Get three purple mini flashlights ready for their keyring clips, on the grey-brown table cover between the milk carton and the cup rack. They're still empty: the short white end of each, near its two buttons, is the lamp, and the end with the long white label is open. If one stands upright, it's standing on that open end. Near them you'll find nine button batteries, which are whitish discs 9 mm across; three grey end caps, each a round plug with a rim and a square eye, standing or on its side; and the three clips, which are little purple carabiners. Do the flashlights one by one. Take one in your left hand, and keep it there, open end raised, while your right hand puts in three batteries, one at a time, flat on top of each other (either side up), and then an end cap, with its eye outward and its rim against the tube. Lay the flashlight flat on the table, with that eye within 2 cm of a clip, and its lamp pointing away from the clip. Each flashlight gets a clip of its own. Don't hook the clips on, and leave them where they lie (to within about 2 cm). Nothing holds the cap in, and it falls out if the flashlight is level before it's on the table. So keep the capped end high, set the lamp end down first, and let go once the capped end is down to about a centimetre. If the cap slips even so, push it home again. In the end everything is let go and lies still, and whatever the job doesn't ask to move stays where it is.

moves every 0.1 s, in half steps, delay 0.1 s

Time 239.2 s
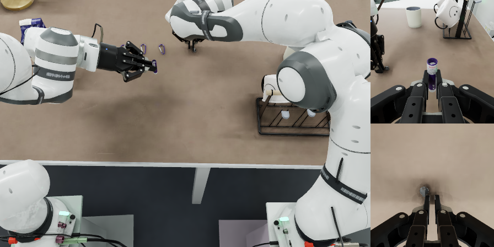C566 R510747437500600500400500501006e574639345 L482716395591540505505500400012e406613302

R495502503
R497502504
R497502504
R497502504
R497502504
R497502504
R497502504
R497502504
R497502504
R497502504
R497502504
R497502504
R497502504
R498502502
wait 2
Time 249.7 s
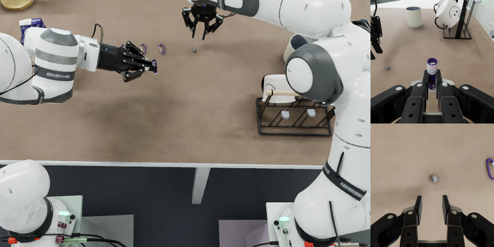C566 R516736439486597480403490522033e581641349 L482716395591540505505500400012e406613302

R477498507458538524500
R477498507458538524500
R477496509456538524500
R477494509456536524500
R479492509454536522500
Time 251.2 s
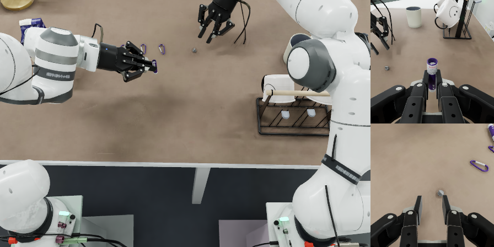C566 R520735435454569444423501564033e589663363 L482716395591540505505500400012e406613302

R474496511493508509500
R474498511493508507500
R478502511495506505500
R484500512
R490498511
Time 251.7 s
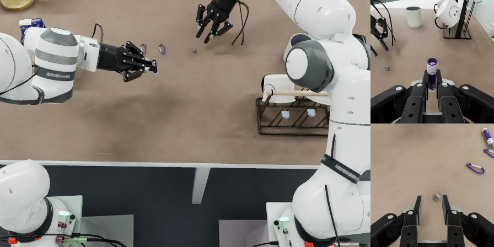C566 R518735435450565443425501566033e589665364 L482716395591540505505500400012e406613302

R495494509
R499492504
R502492502
R502496498
R505500497
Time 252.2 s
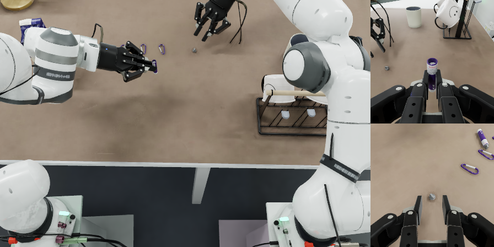C566 R516735437449565444426500567033e588668365 L482716395591540505505500400012e406613302

R505502497
R505502497
R505502497
R505502497
R503502496
R503500496
R503500496
R503500496
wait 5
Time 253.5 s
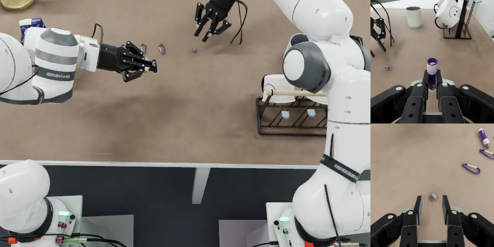C566 R517735436450565443426501567033e588667365 L482716395591540505505500400012e406613302

hold
hold
hold
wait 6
R491508493
R484514486
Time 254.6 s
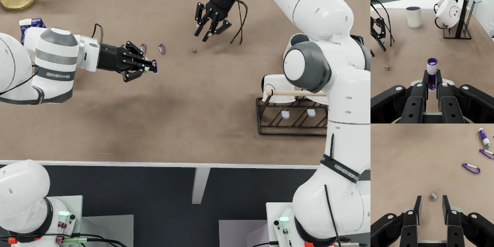C566 R517735437450566444426501567033e588666364 L482716395591540505505500400012e406613302

R473522474
R465526465
R468526467
R478526473
R488526482
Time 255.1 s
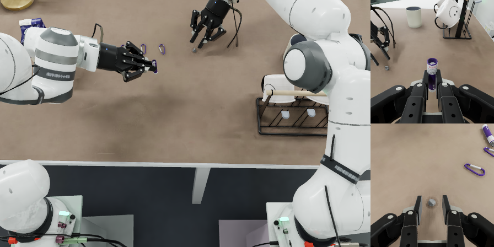C566 R513741433450566444426501567033e588664364 L482716395591540505505500400012e406613302

R493528491
R497520495
R498516498
R500508500
R500504498
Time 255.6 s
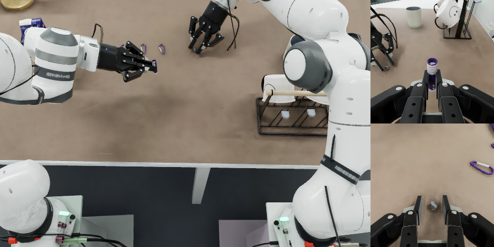C566 R512745431450566444425501567033e587664363 L482716395591540505505500400012e406613302

R505500495
R510498489
R515498482
R517498476
R520498475
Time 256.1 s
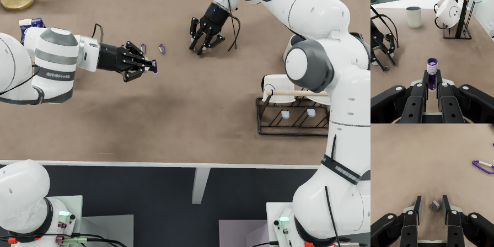C566 R513746430450566444426500567033e588662363 L482716395591540505505500400012e406613302

R520498473
R518498474
R514498476
R509496481
R504492486
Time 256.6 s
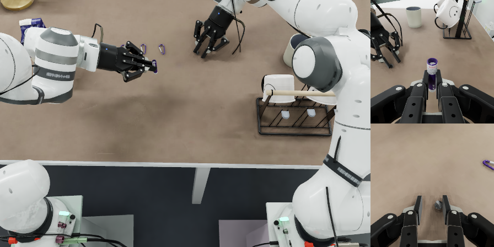C566 R516746427450566444426501567033e591657361 L482716395591540505505500400012e406613302

R500470500
R498446512
R510428530
R522414542
R528420548
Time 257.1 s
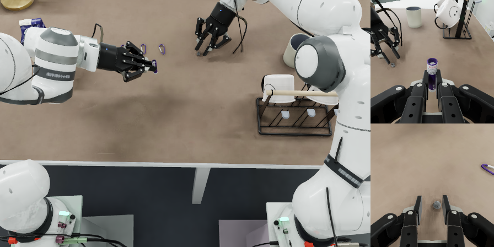C566 R518741428450567444425500566033e591655360 L482716395591540505505500400012e406613302

R529432549
R519460537
R507484525
R498502516
R495508509
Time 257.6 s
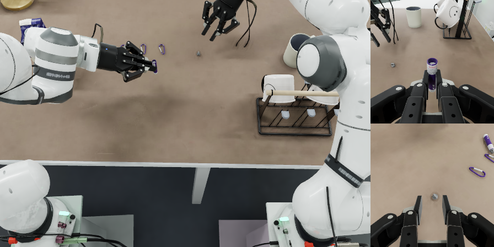C566 R523730433449566445425498566033e592656361 L482716395591540505505500400012e406613302

R495506509
R495502509
R494500511
R496496516
R498492516
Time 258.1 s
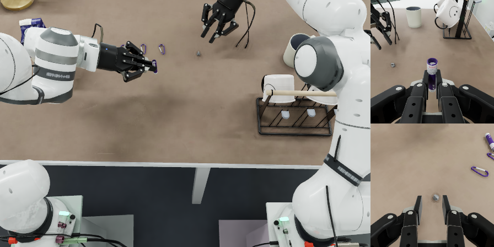C566 R522732433449564443425501567033e592659362 L482716395591540505505500400012e406613302

R502490512
R505492507
R504496501
hold
R501502496
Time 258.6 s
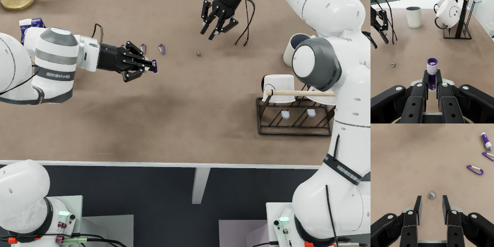C566 R522730435449565444426500567033e592661363 L482716395591540505505500400012e406613302

R501502496
R501500496
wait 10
R497502495
R493508491
R480520481
R470530471
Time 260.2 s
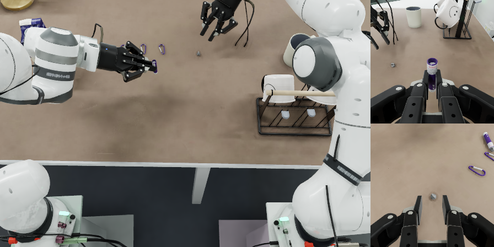C566 R521731434450565443425501567033e591660362 L482716395591540505505500400012e406613302

R464536467
R464540467
R475528476
R484528486
R493526495503500507500
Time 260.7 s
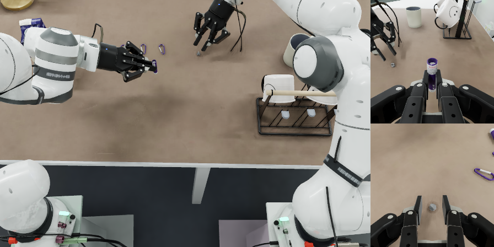C566 R516738428451566443426503567033e591657361 L482716395591540505505500400012e406613302

R494524499503500507500
R496522501503500507500
R498520502501500506500
R499518504501500506500
R501516506503500507500
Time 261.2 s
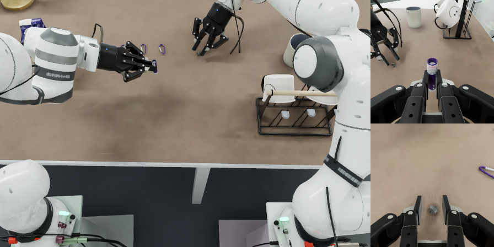C566 R515742427451566443426503567033e590657361 L482716395591540505505500400012e406613302

R501518508503500507500
R501520508503500507500
R501518508501500506500
R501514508501500506500
R499510510501500506500
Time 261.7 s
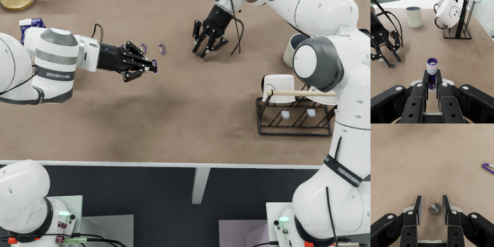C566 R515745426451567443426502567033e591657361 L482716395591540505505500400012e406613302

R499508510501500506500
R499508510501500506500
R499508510501500506500
R497508510501500506500
R495506507501500506500
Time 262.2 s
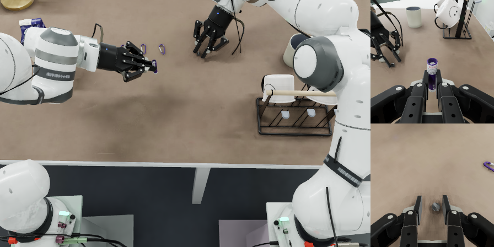C566 R516745427451567444425502567033e591657361 L482716395591540505505500400012e406613302

R493502507
R493498507
R493498505
R493498505
R495498503
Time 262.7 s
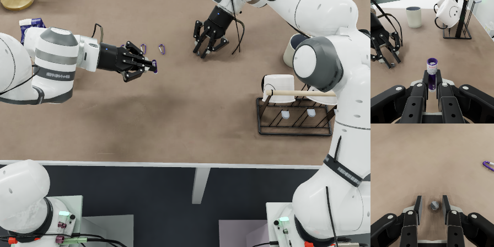C566 R516746427450566444425500567033e591658361 L482716395591540505505500400012e406613302

R497498504
hold
hold
hold
R499498496
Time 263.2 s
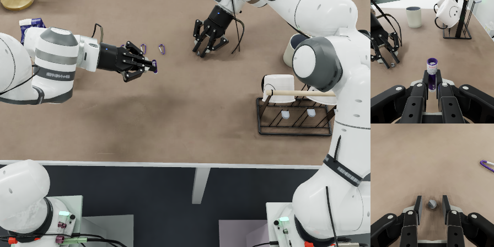C566 R515746428449566444426499567033e591658362 L482716395591540505505500400012e406613302

R499498496
R499498496
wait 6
R502498500500500500468
R500498502500500500468
R500500502500500500469
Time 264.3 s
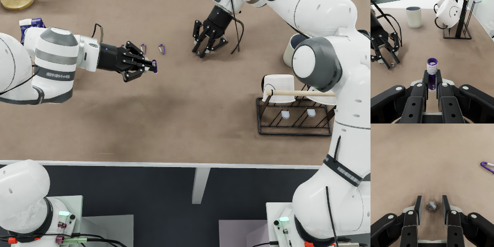C566 R515746428449565444425499567024e591658362 L482716395591540505505500400012e406613302

R500500502500500500485
R500500500500500500489
R500502500498500500490
R500502500498500500489
hold
hold
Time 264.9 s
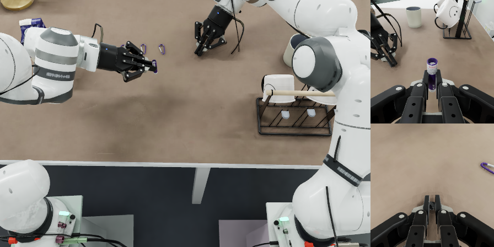C566 R515745428449565444425499566012e591658362 L482716395591540505505500400012e406613302

hold
hold
hold
hold
R498484498
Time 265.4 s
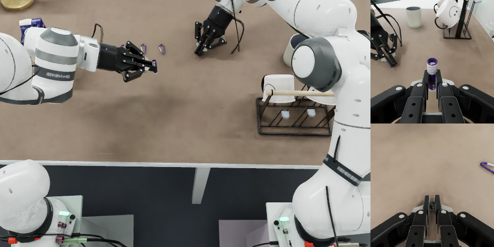C566 R515746428449565443425499566012e591659362 L482716395591540505505500400012e406613302

R495470495
R480436481
R468406467
R453384447
R445374430
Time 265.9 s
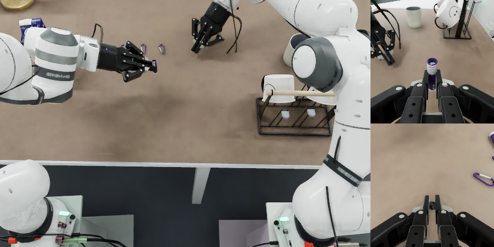C566 R511739427448564443425499566012e590657361 L482716395591540505505500400012e406613302

R441376415503502494490
R441382405503502492490
R443388405503502492490
R444394407503504494490
R444396411503504494490
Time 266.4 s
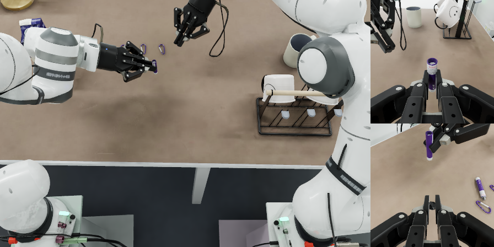C566 R497714415449564442424499565012e587643352 L482716395591540505505500400012e406613302

R444400413503506494490
R456414423503506494490
R467426433503506494490
R474460438503506496490
R474490440501506496490
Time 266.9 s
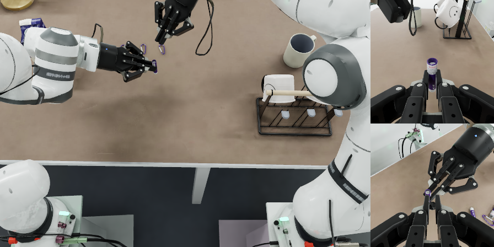C566 R485695402450564442424499565012e584633343 L482716395591540505505500400012e406613302

R477518446501506496490
R480534455501506496490
R491530466503506496490
R501530478503506496490
R506528485505504497490
